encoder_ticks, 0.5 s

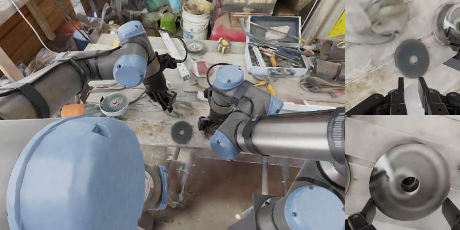R joints -34 -89 -141 -40 90 40, 299 -69 33, 0 0 -100, 26 -96 0, 86. L joints -82 -76 -132 -72 75 34, 322 123 134, -13 -28 -95, -41 -86 31, 21. Camera -114 9 764, 54 12 -83, 13 -99 -6
1665,1039,443,1589,3073,2506,86,1116,1184,551,1226,2902,2434,21

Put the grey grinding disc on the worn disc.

1668,1026,433,1612,3073,2509,72,1116,1184,551,1226,2902,2434,21
